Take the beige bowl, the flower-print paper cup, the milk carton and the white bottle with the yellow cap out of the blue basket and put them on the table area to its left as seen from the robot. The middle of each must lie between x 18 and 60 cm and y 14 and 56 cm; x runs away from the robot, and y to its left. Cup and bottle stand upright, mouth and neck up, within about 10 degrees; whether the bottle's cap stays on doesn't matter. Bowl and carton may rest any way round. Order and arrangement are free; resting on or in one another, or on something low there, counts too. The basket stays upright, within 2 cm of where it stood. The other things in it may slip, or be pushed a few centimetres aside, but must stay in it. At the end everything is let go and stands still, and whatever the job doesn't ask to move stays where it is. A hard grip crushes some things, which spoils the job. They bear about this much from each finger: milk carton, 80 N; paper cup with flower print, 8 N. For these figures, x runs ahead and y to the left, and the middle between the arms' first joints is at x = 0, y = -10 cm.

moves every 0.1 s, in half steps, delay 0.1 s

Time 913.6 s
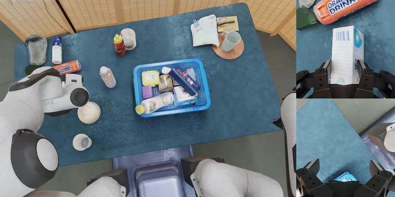C575 R612666286500600500448500414085e564607176 L397741327452582531587548509043e427601241

L498504500500498500535
L498504500500498500535
L498504500500498500535
L500502498500500500526
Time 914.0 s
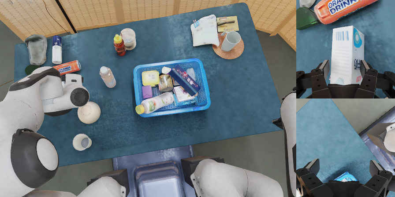C575 R612666286500600500448500414085e564607176 L396741327451582530587549509059e427601241

L502500498500500500513
L502496498
L502492498
L502492498
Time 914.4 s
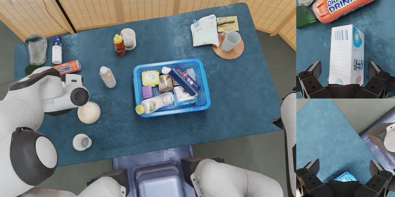C575 R612666286500600500448500414085e564607176 L396742327451582530587548509078e427601242

L502492498
L503492496
L503492496
L503492496
L519466487
L535438478
L549404467
L560376457
L578372448496510499500
L591380443492518498500
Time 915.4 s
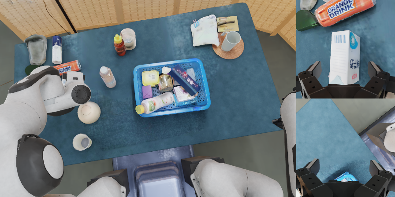C575 R612666286500600500448500414085e564607176 L402735327453583530588547509078e433597237

L602410441488526498500
L604436441484528497500
L592456447485526495500
L591466451483528493500
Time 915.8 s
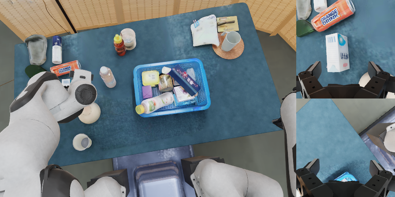C575 R612666286500600500448500414085e564607176 L416722323458586531589545496078e446591224

L591468455485530493500
L584468460487528493500
L584466460487528493500
L584464460487528493500
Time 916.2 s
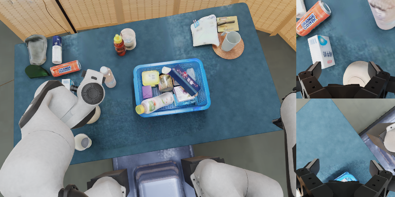C575 R612666286500600500448500414085e564607176 L432720319468590528589539477078e452590216

L573464460487526495500
L576464458487526495500
L580464459487528493500
L573466460489526494500
